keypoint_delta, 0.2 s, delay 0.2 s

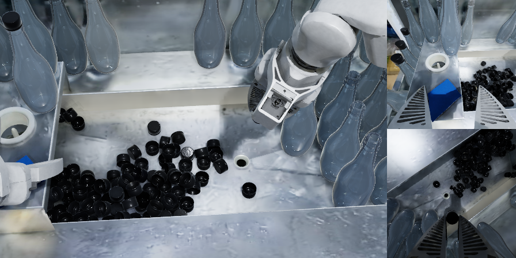R 126 770 603, -15 94 31, -84 -28 45, 27. L -284 763 482, 0 76 65, 100 0 1, 114. Camera 981, 0 81 59, 100 0 0

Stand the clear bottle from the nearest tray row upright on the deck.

R500500500496499502504501498 L598538484542445505572451571
